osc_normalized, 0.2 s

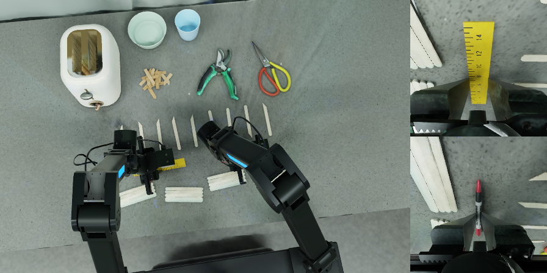R 319 -124 13, 2 -35 -93, 100 5 0, 9. L 329 134 13, 2 -44 -90, 100 4 0, 25. Camera 105 26 1317, 22 -4 -97, -15 -99 0

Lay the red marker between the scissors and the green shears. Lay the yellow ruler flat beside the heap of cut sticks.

[-0.001, -0.002, 0.010, 0.002, -0.001, 0.000, 1.00, -0.002, -0.001, 0.007, -0.003, 0.002, -0.001, 1.00]
